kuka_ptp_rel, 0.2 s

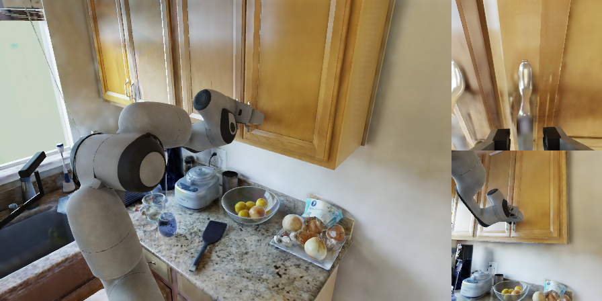R joints -19 -10 28 -119 -19 174 70, 633 145 608, 90 8 -42, 8 -100 -1, 27. Camera -247 -493 938, 70 59 -40, 64 -77 0

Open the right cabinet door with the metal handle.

PTP_REL {A1 -0.78, A2 0.57, A3 0.72, A4 0.42, A5 -1.30, A6 0.11, A7 1.12}
GRIP(31.4)
